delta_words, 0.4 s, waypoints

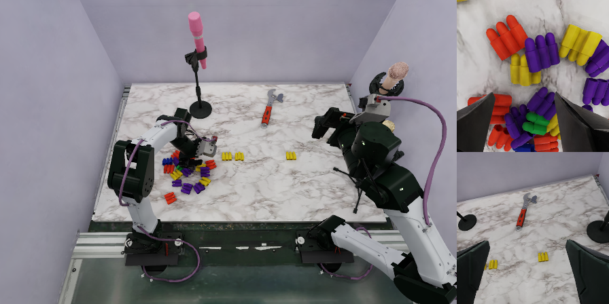R 291 544 420, 3 15 99, 98 18 -6, 87. L -129 893 482, 49 87 -7, -16 1 -99, 65. Camera 947, 0 86 51, 100 0 0

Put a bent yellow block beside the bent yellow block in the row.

R right 0 tipaway 0 L right 7 down 34 near 3 tipnear 1 open 1
